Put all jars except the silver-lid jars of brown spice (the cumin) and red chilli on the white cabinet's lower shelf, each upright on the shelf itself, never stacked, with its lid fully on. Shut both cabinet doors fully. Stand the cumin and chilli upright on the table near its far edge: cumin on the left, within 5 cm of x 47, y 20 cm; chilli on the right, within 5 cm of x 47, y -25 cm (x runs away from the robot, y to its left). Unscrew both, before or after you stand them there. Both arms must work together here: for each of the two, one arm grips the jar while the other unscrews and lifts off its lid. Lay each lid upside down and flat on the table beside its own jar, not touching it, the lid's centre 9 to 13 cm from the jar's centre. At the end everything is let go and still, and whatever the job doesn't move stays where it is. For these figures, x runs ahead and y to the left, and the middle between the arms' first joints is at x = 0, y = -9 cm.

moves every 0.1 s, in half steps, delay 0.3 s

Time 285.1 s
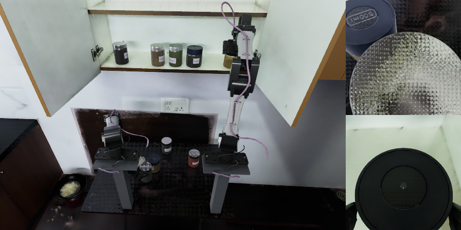C535 R582587521508560580599500490089 L454757462567563538551497414078

R442556429490492493500 L504318500509532488490
R437564433492490492500 L510322497507532486490
R427592436488488491500 L518330495501524482490
R423608440488486491500 L524332495495516480490
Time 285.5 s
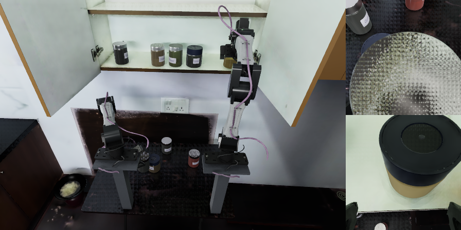C535 R573593507506563577600498494089 L449727466568565534541505409078

R418622452490484495500 L526334501491504478490
R418628460492484498500 L525332511491496478490
R413626474494480506500 L527326521489486475490
R407624481497478512500 L529322524485480473490
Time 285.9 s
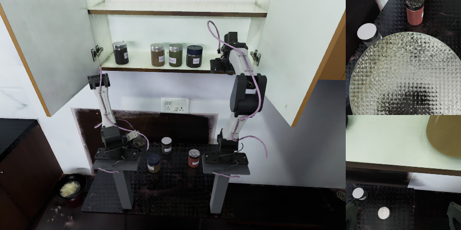C535 R559609496499568573600495506089 L447705471569565534534512407078

R402634491493478516500 L528312531485472473490
R396644495491476518500 L526304539485468473490
R394640499491476518500 L522300541485464475490
R394636499493478518500 L516300541485460479490
